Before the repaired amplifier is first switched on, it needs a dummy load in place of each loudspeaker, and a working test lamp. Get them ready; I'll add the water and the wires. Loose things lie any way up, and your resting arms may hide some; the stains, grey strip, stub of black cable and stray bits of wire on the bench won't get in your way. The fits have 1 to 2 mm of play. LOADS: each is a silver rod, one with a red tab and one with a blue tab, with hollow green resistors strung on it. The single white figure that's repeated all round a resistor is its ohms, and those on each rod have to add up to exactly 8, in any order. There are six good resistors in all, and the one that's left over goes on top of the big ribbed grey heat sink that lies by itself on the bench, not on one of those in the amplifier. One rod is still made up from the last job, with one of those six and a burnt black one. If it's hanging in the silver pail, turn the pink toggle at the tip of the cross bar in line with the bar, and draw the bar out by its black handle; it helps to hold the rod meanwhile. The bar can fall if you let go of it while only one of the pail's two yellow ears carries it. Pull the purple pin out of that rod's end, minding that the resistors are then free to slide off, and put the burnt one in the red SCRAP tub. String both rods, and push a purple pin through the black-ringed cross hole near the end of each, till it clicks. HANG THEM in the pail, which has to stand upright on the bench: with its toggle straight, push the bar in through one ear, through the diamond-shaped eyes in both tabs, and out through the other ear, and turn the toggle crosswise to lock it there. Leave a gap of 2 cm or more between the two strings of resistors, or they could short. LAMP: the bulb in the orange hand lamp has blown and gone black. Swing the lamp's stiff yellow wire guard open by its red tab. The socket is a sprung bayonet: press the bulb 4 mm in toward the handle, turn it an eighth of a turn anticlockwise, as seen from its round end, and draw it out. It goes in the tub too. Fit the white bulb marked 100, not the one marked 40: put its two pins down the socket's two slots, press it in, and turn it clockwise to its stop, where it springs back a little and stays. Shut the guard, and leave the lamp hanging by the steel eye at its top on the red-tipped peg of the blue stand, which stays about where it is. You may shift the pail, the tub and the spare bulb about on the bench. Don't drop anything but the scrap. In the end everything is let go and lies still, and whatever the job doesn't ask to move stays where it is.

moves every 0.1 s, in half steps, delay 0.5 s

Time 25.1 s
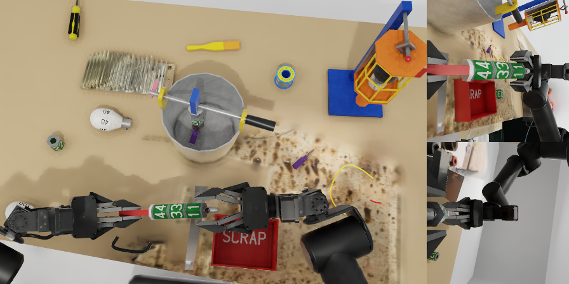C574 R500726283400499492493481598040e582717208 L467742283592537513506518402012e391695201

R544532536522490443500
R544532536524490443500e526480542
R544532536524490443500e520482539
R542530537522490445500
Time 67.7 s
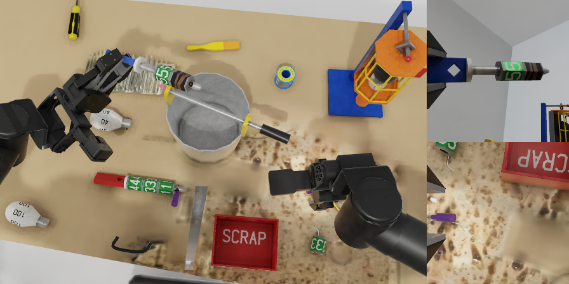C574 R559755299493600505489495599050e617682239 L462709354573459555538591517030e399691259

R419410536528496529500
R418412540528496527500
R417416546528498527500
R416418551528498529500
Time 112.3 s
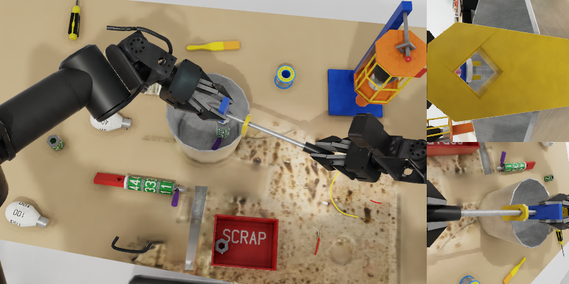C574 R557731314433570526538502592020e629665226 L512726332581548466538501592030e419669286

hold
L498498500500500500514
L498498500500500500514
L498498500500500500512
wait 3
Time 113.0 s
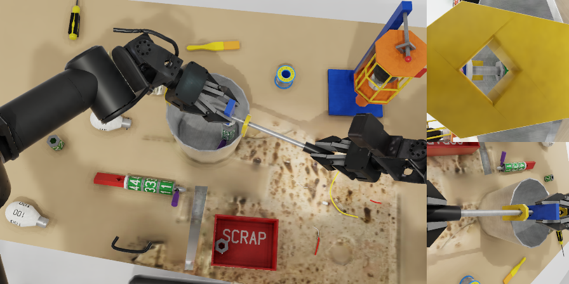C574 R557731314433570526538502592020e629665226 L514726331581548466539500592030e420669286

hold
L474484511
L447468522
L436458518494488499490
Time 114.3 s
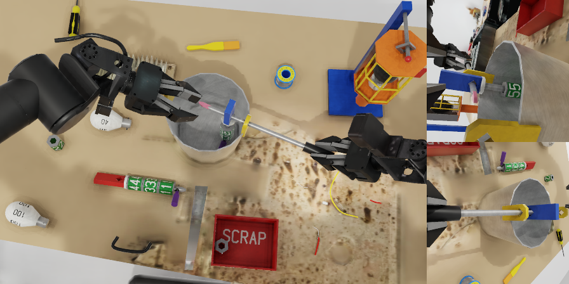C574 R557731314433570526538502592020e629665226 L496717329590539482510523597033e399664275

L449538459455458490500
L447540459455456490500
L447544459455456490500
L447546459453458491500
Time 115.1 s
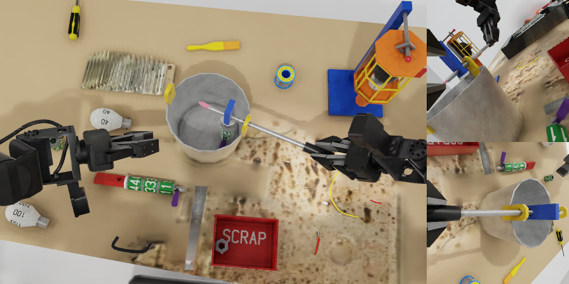C574 R557731314433570526538502592020e629665226 L475726315593527526463576553033e378662248

L444558464451460491500
L445560466451460491500
L445564466451460491500
L443566466452462493500
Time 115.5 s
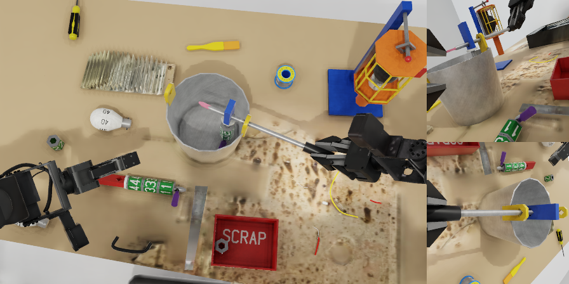C574 R557731314433570526538502592020e629665226 L464735309584532545459591511033e374660238

L446564472454466495500
L448562475458468494500
L462550481469476496500
L472540483477486498500
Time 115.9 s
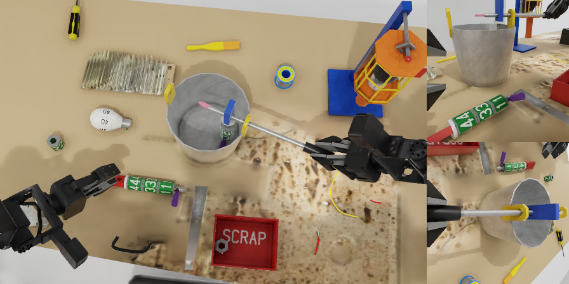C574 R557731314433570526538502592020e629665226 L452746303571544555471590467033e373658233

L488522490487494498500
L495510495
L501506496
L499506496
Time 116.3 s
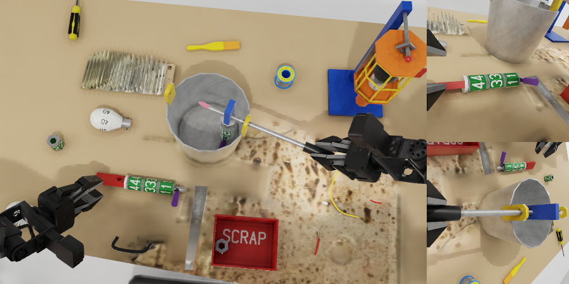C574 R557731314433570526538502592020e629665226 L441758299559558556488575435033e372658232

L499504496
L499504496
L499504496
L499504496
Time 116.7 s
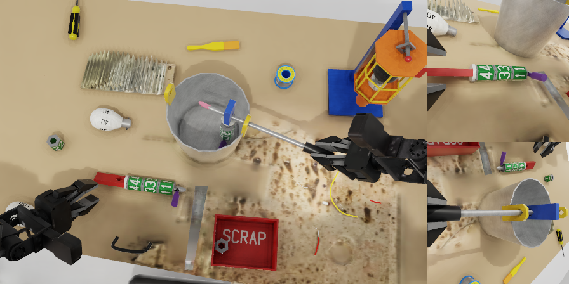C574 R557731314433570526538502592020e629665226 L439761297558561554492570430033e373658232

L499504496
L499504496
L500502498
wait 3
L512514512502500502490
L525528524505498503490
L527528523502500502493
L522524518
L516520517
L516518517
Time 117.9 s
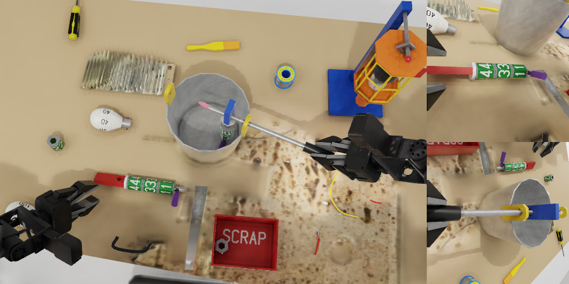C574 R557731314433570526538502592020e629665226 L439762298557562554491570429031e373659233

L508510511502500502477
L503502506502500502477
L502498502500500500488
L502500500500500500488
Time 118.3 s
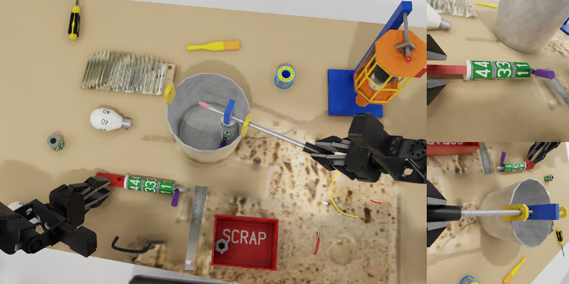C574 R557731314433570526538502592020e629665226 L444768302557562555491571430023e375664238

L502500500500500500488
hold
R487500507
R474500511
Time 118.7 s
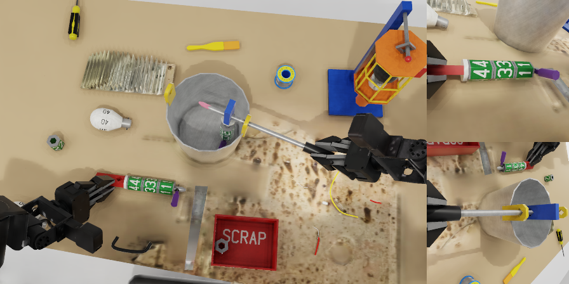C574 R557731314433570526538502592020e629665226 L446769304556562555490571431012e376666240

R468498514
R468496514
R467496517
R467496517
R468496516
R470496516
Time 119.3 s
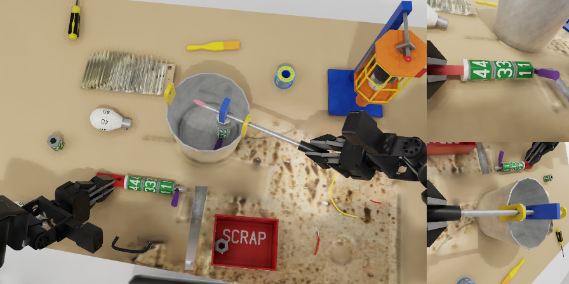C574 R554731315433570525538503592020e628667228 L446769304556562555490571431012e376666240

R484496511
R497496505
R501496504
R501496504
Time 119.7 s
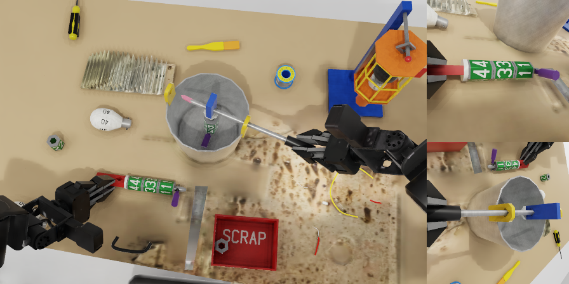C574 R547731318433570525538503592020e626670233 L446769304556562555490571431012e376666240

R501496504
R501496504
R501496504
R501496504
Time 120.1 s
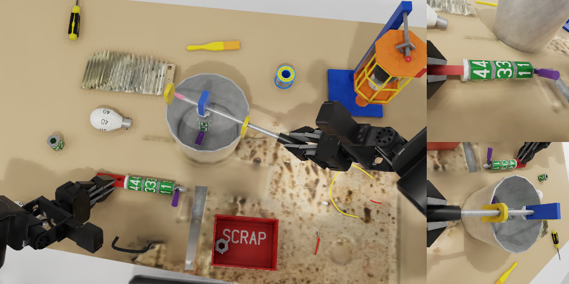C574 R544731319433570525538503592020e624671235 L446769304556562555490571431012e376666240

R501498504
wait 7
R496496501499500496490
R489492498497504494490
R484494501
R483496505
R488498502
R496500499
hold
hold
hold
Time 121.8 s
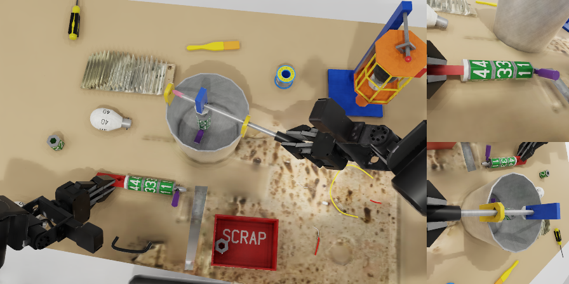C574 R542730319436572526540503592020e624671237 L446769304556562555490571431012e376666240

R492500502
R485500505
R481498510
R481500510
R480500510
R480500510
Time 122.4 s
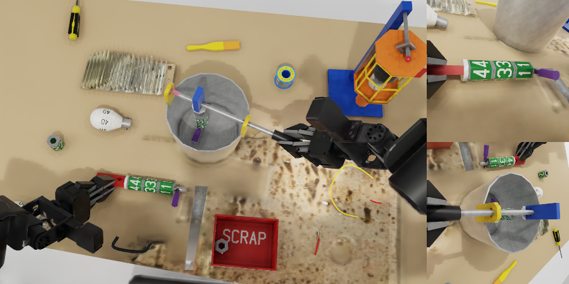C574 R541730320436572526540503592020e623672238 L446769304556562555490571431012e376666240

R489498506
R496500503
hold
hold
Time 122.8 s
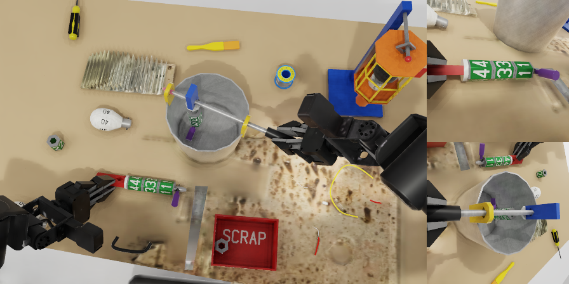C574 R537730321435572526540503592020e621674240 L446769304556562555490571431012e376666240

hold
hold
R502500500500500500516
R502498500500500500516
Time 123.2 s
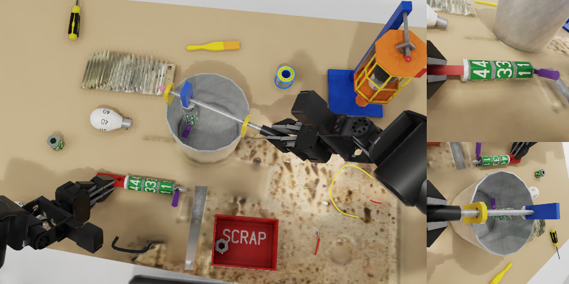C574 R535730322435572526540503592020e620674242 L446769304556562555490571431012e376666240

R502500500500500500513
hold
R504502497
R504502497
R502502498
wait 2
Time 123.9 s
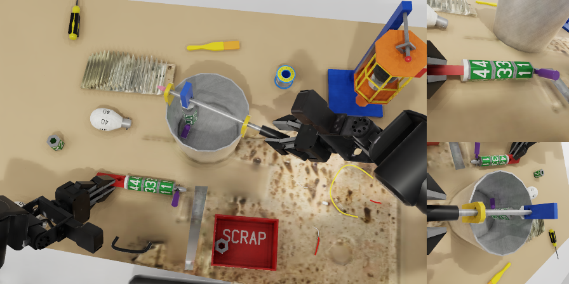C574 R535730323435572526540503592034e620674242 L446769304556562555490571431012e376666240

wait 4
R523478492 L500500500506500499490
R544454483 L500500500510500498490
R545436469504490499466 L498500500512500498490
R533432451506478501466 L498500502512500498490
R480472437513476504479 L498500500512500500490
R429516428517478505500 L498498502512500500490
R401550417513482506500 L500500502512498498490
R399560430513490506500e480560492 L498500502512498498490
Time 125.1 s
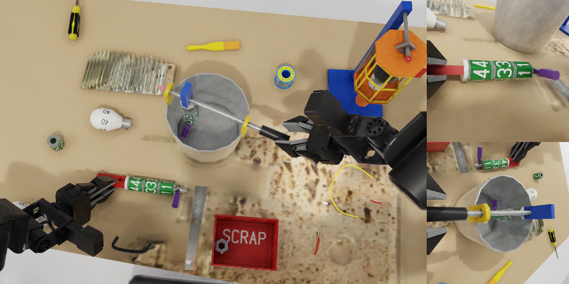C574 R540724319435572524538503592028e623670238 L446769303557558558491575434012e376667240

R396566434511492506500e469576498
R395568439509496506500
R395572443509498506500 L499498504
R393574443511498506500 L499498504
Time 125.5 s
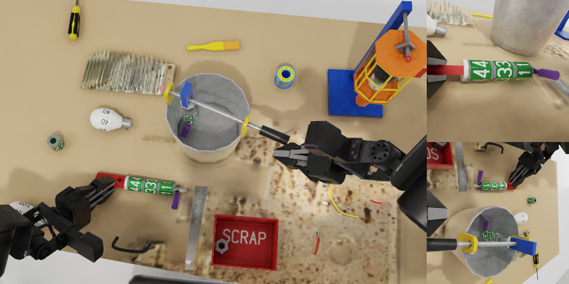C574 R534720307430568522524494597000e626668232 L446769303557552563492580441012e377668240

R396576449509500504500 L499498504
R399578450509502504500
R411572460509502502500e431578483
R419566461505502503500e433568478
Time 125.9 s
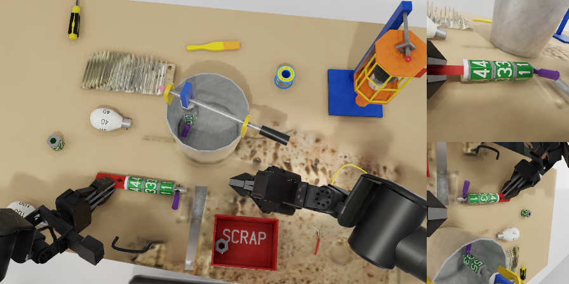C574 R513733296427563527521483596000e620682232 L446769303557550565492582444012e377669240

R440550473503504504500
R457540478502502502500
R480520490
R493508493
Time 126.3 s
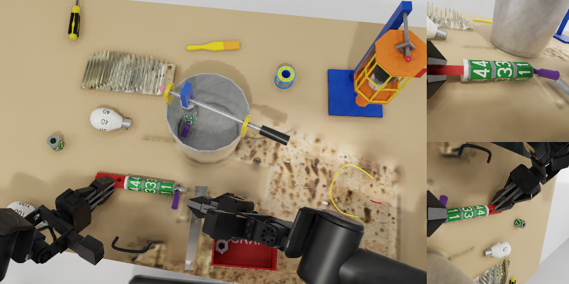C574 R492747288426557534523474594000e609696233 L446769303557550565492582444012e377669240

hold
hold
R499512506
R500522512
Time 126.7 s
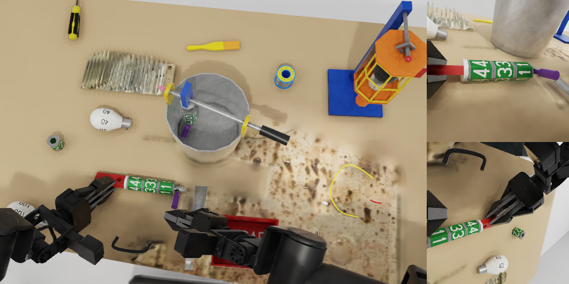C574 R481756284426555537525471592000e599706230 L446769303557550565492582444012e377669240

R503526514
R503524514
R502516512
R502512510
R500506510
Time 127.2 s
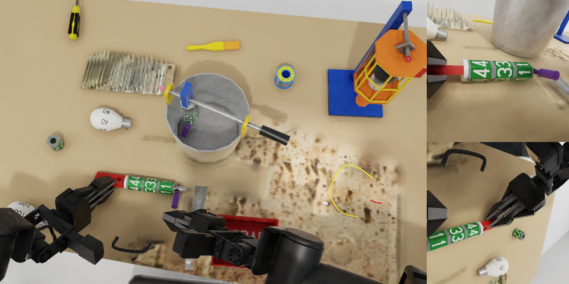C574 R481758284425555538525471592000e598706230 L446769303557550565492582444012e377669240

R500506510
R500504512
R503506514
R504504511
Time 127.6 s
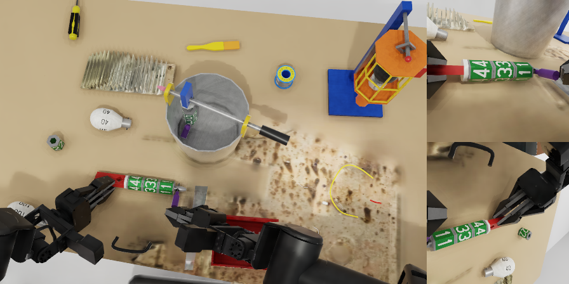C574 R482762287426555538525471592000e597707231 L446769303557550565492582444012e377669240

R503502506
hold
hold
hold
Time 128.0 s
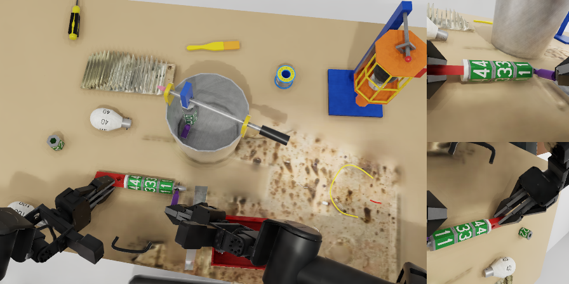C574 R481763288425555537525471593000e596707231 L446769304557550565492583444012e377669241

hold
hold
hold
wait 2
R497490484
